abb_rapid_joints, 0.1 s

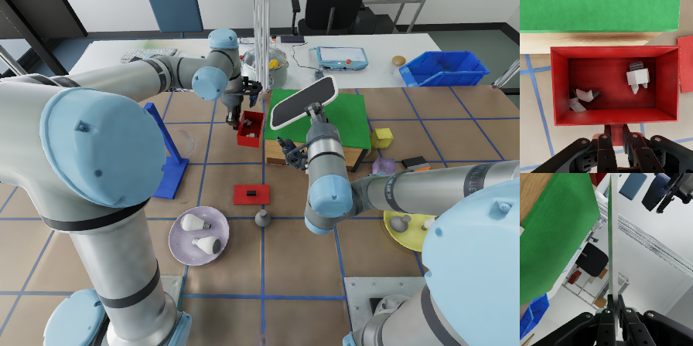R joints 111 -78 137 -232 -116 -121, 496 -149 327, 99 -7 -12, 14 56 81, 7. L joints -102 -117 -86 -67 91 86, 616 104 146, 0 0 -100, -99 15 0, 15. Camera 1 -5 750, 55 3 -83, 1 -100 -2
T_ROB_R: MoveAbsJ [111.3,-77.9,137.3,-232.1,-115.7,-121.3], vmax, fine, tool0;
T_ROB_R: g_MoveTo 7.1;
T_ROB_L: MoveAbsJ [-102.2,-116.7,-85.7,-67.2,90.7,85.6], vmax, fine, tool0;
T_ROB_L: g_MoveTo 15.1;

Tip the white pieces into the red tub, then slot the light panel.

T_ROB_R: MoveAbsJ [101.2,-103.4,136.8,-198.0,-102.2,-131.5], vmax, fine, tool0;
T_ROB_R: g_MoveTo 0.2;
T_ROB_L: g_MoveTo 0.0;
